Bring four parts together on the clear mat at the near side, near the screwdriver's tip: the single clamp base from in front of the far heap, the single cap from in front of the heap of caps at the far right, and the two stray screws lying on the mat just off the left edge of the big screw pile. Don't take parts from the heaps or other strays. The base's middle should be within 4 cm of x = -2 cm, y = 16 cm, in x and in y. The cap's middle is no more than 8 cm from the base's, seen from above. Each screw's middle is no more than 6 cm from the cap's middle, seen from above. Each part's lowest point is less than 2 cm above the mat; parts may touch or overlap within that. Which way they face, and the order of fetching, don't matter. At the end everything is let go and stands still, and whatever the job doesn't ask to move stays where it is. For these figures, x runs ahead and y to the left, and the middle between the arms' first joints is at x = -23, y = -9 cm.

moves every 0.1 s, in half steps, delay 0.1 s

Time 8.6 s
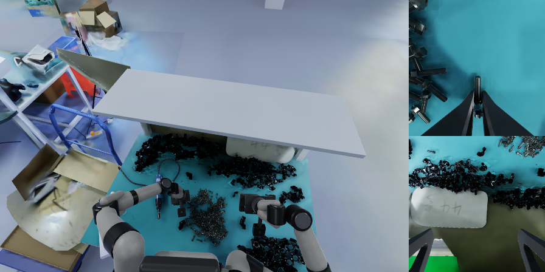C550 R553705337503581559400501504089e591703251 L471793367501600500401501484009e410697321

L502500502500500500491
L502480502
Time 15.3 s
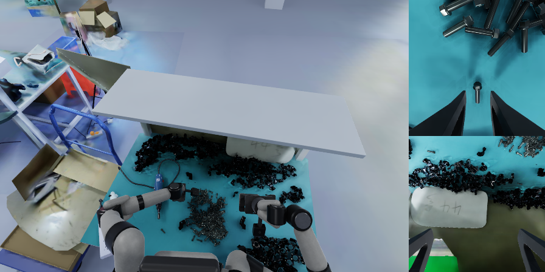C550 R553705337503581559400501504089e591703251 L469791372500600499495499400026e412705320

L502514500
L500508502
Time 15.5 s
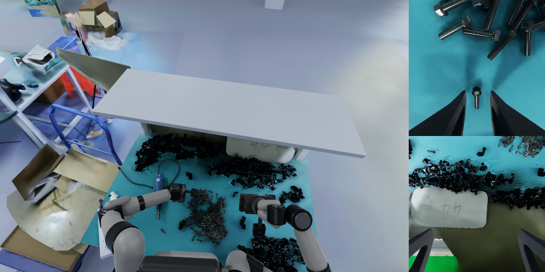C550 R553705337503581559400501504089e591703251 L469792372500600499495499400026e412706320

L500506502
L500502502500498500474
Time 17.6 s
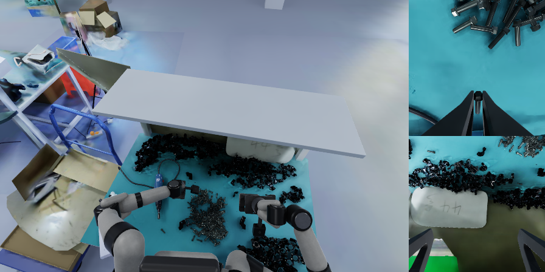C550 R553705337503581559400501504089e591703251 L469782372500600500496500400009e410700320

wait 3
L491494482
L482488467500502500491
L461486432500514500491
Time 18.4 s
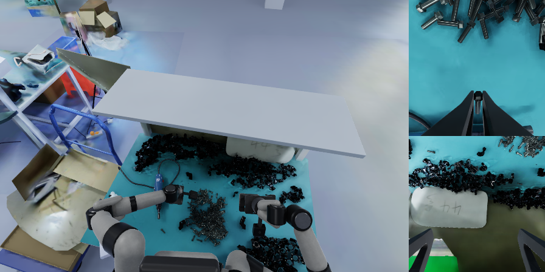C550 R553705337503581559400501504089e591703251 L465780358501600497486497401009e401695314

L427494393504536502491
L429494397506540500491
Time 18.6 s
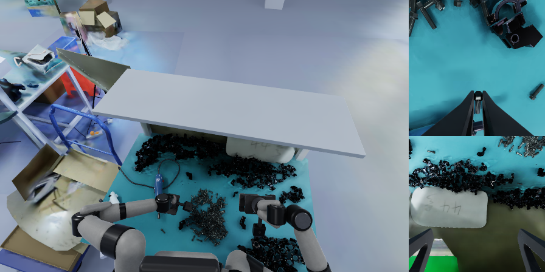C550 R553705337503581559400501504089e591703251 L459780345501600496473496404009e394688306

L427496397506540500491
L429504397506534502491
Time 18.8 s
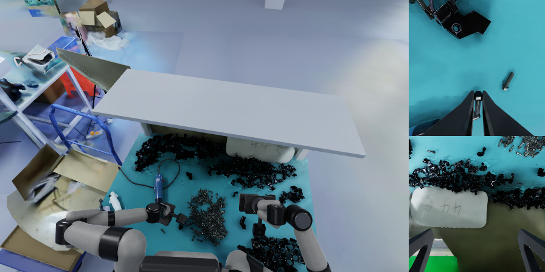C550 R553705337503581559400501504089e591703251 L452780333501600496458497409009e390681297

L433510399506530502491
L444524411506518500491e493450444
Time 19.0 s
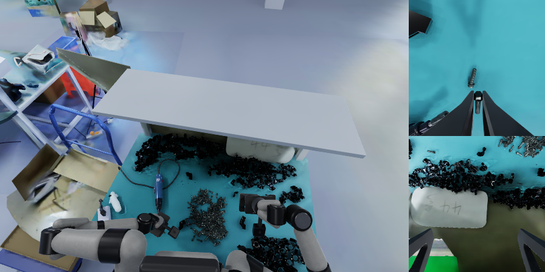C550 R553705337503581559400501504089e591703251 L446782321500600496449497414009e387675290

L450536422506506500491e498472464
L464540466506502502491
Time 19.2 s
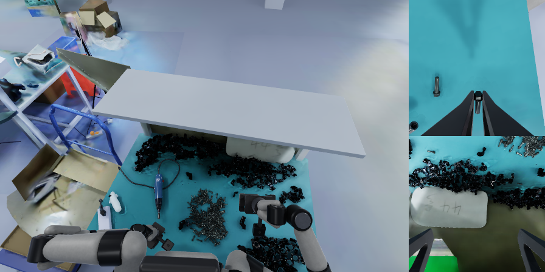C550 R553705337503581559400501504089e591703251 L441786310501600497447497415009e387671285

L482542495506502502491
L494536502
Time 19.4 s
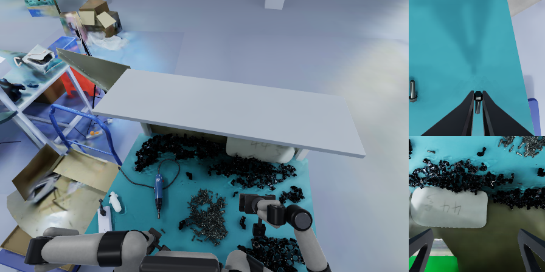C550 R553705337503581559400501504089e591703251 L439789309499600497447497415009e387673286

L504526504
L502514510504502498514
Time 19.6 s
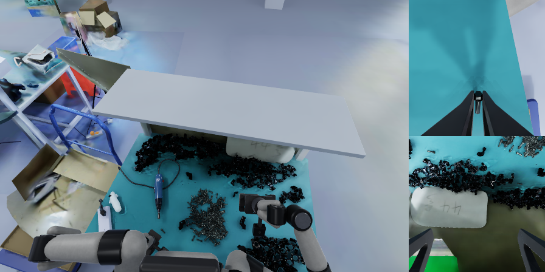C550 R553705337503581559400501504089e591703251 L439791309500600497447497415009e387674287

L500508510504502498512
L500504510504502498510
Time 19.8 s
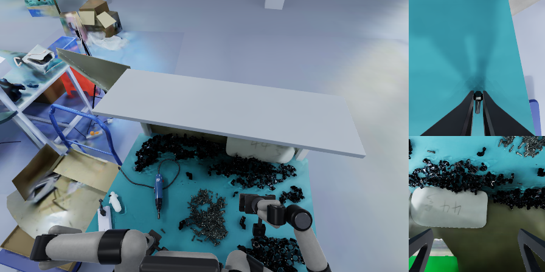C550 R553705337503581559400501504089e591703251 L439792309500600498447498415019e387675287

L502502508
L500502508
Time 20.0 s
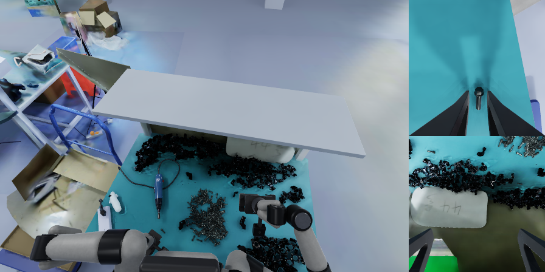C550 R553705337503581559400501504089e591703251 L439792309500600498447498415019e387675287

L500502508
L500502504
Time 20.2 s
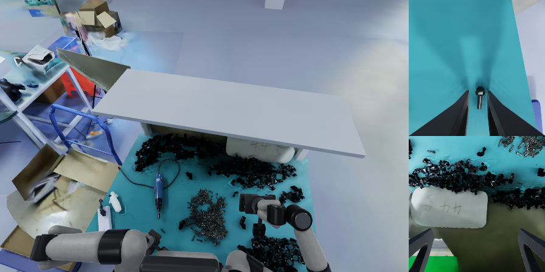C550 R553705337503581559400501504089e591703251 L439792310500600498447499416019e387675287

hold
hold
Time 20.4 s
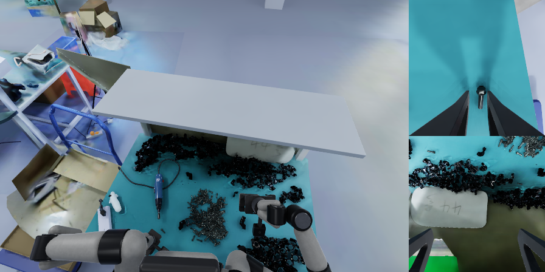C550 R553705337503581559400501504089e591703251 L439792310501600499446499416019e387675287

hold
R514514495 L500482500
R526528493 L500462500
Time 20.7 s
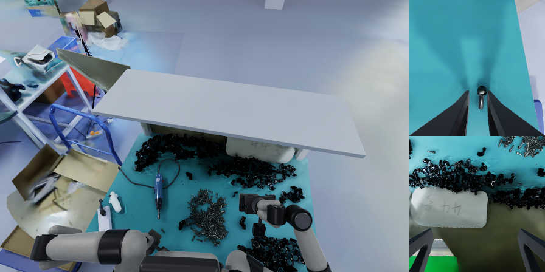C550 R553705337503580560400501504089e590704250 L439792310501600499446500416019e387674286

R551564488 L509438526
R569590483 L514428549
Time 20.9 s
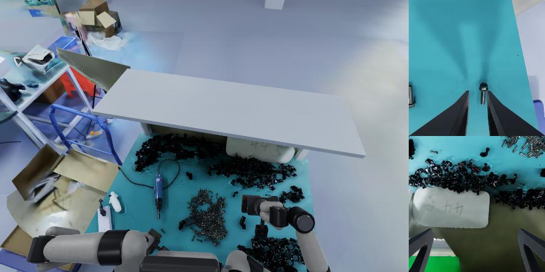C550 R560713336503580560400502503089e588709245 L441785313501600499445500416019e387671285

R575608486498506504495 L530438587502506502500
R572608497500508508495 L541450606504512502500
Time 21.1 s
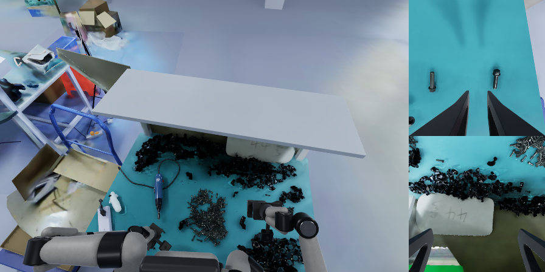C550 R566722335504581558400501505087e585715242 L442780319501600500445500417019e387670286

R555608517503514514484 L551466616506522500505e523506569
R544608536505522518488 L551474612506530500505e529506571
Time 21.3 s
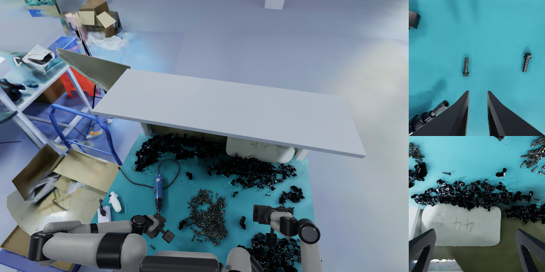C550 R573734336503582557400497510079e580725242 L448776331502600503439503421021e389670291

R515602557505528520479 L550478620510536502512
R499596574507532522487 L554478624512538501509
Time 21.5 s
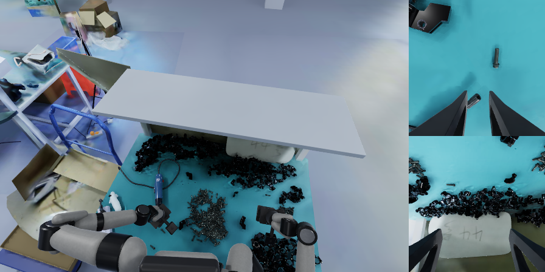C550 R575746340503582557402491519066e573735245 L452774343502600506430506429027e392671298

R476584589507534524478 L551488616510540504515
R464576596505536526487e452552544 L551490616512542503511
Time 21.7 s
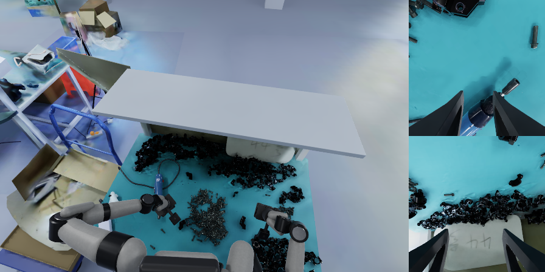C550 R573756349503582558406482529051e567742249 L457773355503599510421508440035e395674305

R450564596489536525482e501514554 L552490618512544503516
R444560593473532523491 L552494618512544505511
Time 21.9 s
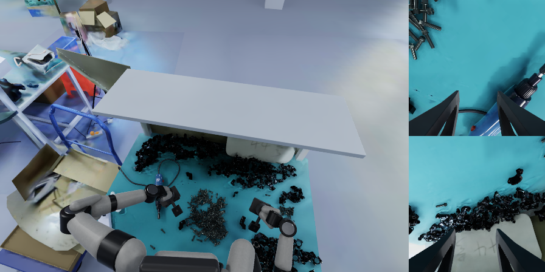C550 R566766360502585553415474545035e566745257 L463771372505599516410511457047e401677313

R448550585451528514492 L553500616512540507513
R454538578440526511500 L555504614512538507508
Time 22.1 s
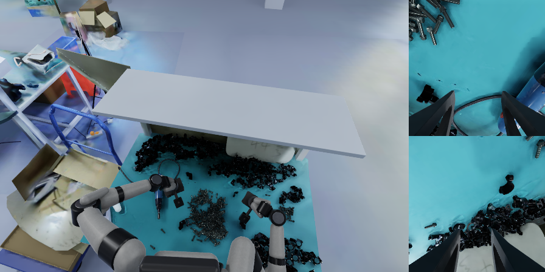C550 R561772366501592540420477555032e568743265 L466771381504598519406510467053e406680318

R452530578438522507500e549422652 L559506613510536506506
R452532580442522503500e538394660 L561508615510534504500
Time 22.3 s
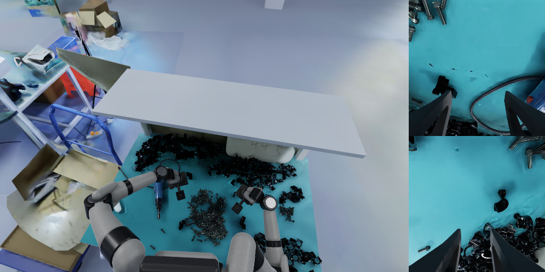C550 R555777373499598517426487566031e572737280 L470772393504597523402509479057e414684324

R469526560464514498500 L561520603508526504500
R490512547486508497500 L560530591504520502500
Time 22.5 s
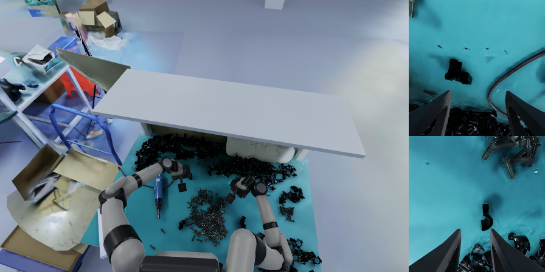C550 R551781380499600501430499571031e574729293 L475774408504596527401507490058e427689331

R495506522e503472530 L546540550500510500500
R490510502e517466513 L533544514
